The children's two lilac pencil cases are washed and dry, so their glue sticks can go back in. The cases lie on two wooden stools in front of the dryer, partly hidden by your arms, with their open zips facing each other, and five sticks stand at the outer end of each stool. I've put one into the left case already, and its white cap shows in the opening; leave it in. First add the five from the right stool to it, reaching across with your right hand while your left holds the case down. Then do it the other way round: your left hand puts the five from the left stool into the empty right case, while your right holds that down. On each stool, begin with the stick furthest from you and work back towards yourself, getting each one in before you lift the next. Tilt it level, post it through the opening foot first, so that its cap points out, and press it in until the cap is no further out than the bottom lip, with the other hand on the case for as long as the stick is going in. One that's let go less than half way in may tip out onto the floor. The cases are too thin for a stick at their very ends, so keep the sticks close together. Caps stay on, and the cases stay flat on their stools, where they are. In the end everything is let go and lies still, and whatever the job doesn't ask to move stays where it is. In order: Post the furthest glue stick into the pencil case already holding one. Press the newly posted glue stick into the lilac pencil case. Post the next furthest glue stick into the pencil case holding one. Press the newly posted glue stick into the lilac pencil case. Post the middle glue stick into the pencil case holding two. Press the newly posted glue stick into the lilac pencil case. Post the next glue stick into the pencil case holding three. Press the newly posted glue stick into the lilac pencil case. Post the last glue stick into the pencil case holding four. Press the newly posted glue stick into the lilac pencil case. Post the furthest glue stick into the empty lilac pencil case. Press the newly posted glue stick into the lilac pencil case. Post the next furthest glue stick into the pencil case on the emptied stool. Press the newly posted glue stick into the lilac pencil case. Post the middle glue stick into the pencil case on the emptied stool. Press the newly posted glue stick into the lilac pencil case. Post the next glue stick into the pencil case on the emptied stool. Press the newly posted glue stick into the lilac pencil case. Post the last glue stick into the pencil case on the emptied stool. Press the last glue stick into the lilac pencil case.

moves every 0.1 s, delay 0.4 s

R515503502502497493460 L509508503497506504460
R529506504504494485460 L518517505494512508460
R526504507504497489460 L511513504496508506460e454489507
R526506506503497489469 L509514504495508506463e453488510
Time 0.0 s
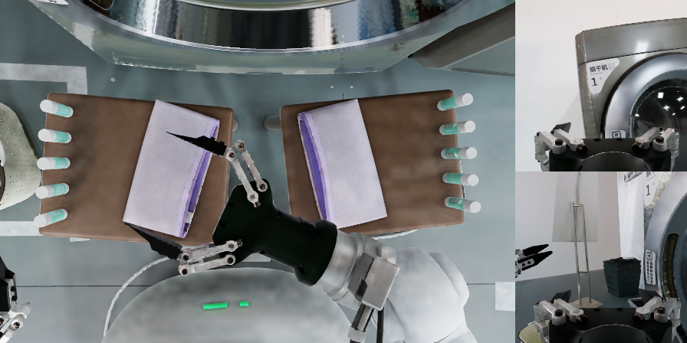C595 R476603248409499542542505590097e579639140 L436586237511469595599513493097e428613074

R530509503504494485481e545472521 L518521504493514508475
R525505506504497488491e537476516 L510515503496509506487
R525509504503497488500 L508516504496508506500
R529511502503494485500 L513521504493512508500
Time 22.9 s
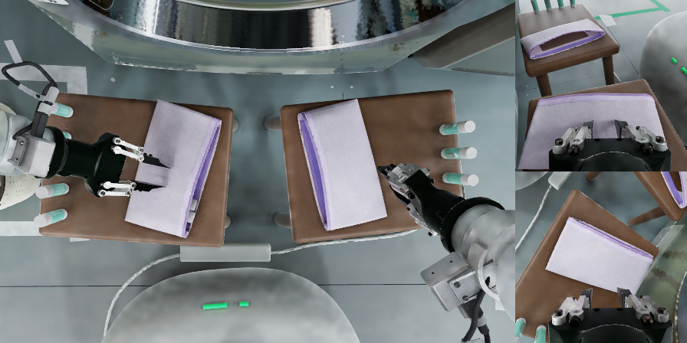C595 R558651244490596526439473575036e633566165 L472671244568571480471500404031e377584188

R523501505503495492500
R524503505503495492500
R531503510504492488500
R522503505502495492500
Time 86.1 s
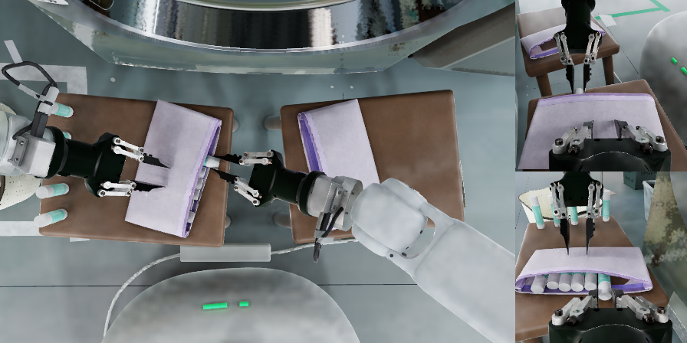C595 R490676250420555525529500596018e615597180 L472671244568571480471500404031e377584188

R508500495
R508500496
R505501497
R502501497
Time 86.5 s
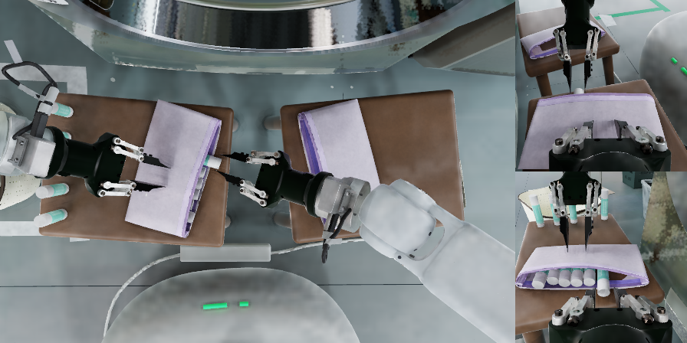C595 R493676250420555525530500595026e617595179 L472671244568571480471500404031e377584188

R500501497
R501501498
R501501498
R501501498
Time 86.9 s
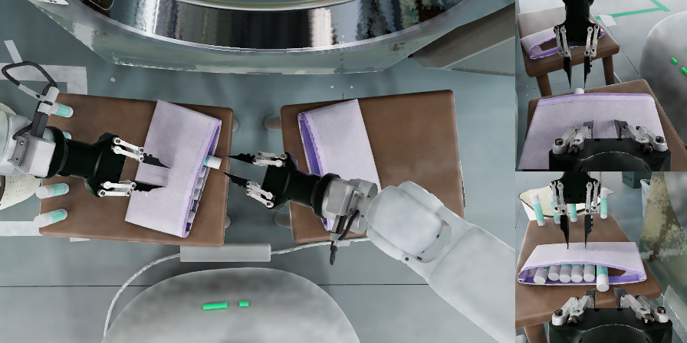C595 R495675249420555525530500595026e618594178 L472671244568571480471500404031e377584188

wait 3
R499501499500500500483
R498501500500500500483
R493500502500500500488
R490500503
R490500504
R492500505
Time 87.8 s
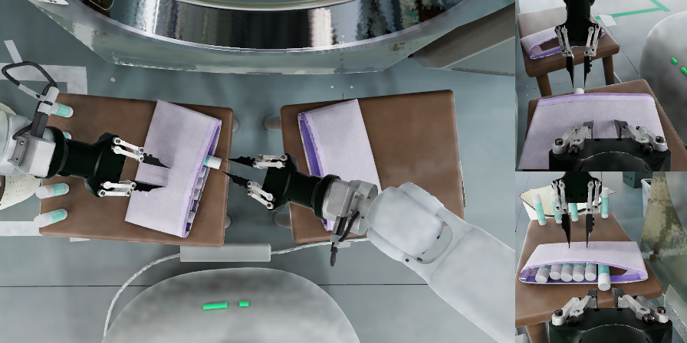C595 R495676249420555525530500595016e618594178 L472671244568571480471500404031e377584188

R492500505
R492499504
R492499504
R495499504
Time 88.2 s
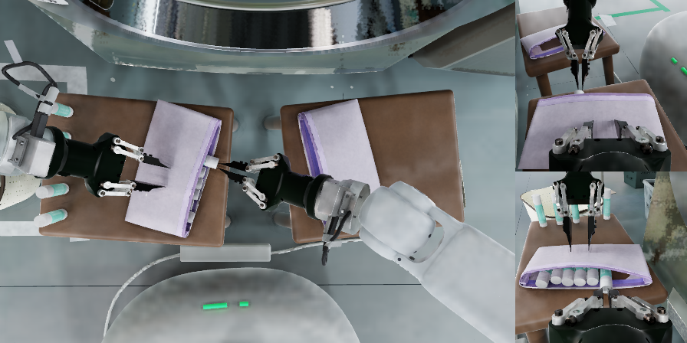C595 R492676249420555524529500596007e617596179 L472671244568571480471500404031e377584188

R497499503
R500500503
R500500503
R499499502
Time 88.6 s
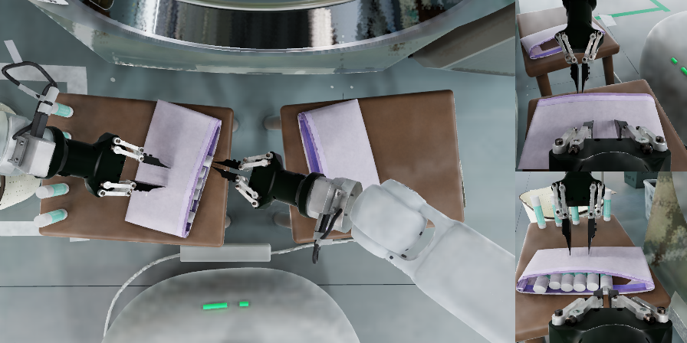C595 R489676249420555524529500596007e615597180 L472671244568571480471500404031e377584188

R499499502
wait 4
R508489499500499499524 L500490500500500500506
R516479497500497499524 L500480500500500500506
R524475497500495498517 L499474502505504504500
R528478497500494497505 L499472504511508508500
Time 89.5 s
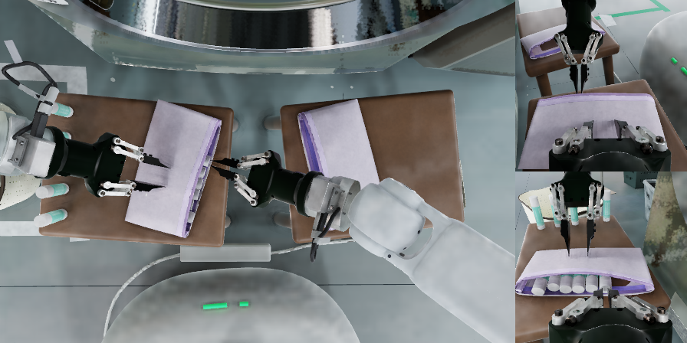C595 R489676250420555524529500596007e615596181 L472671244568571480471500404031e377584188

R530481499500493497500 L499470504513510509500
R531484500500493496500 L497472503512510509500
R533487502501493496500 L495473504512510510500
R534489502501493496500 L494474504512510510500
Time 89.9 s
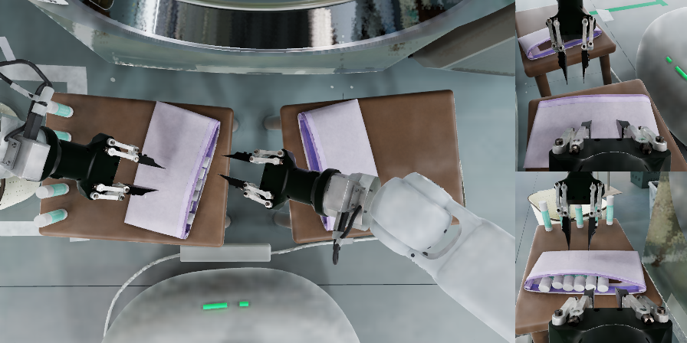C595 R495668249420557519524500597030e619591179 L470666244563575480468502405036e376581188

R536493503500494496500 L493475505512510509500
R536494503500494497500 L491477506512510509500
R537497502500493496500e504495495 L488479508512510510500
R537499502500493496500e503497496 L487480508512510510500e498478503
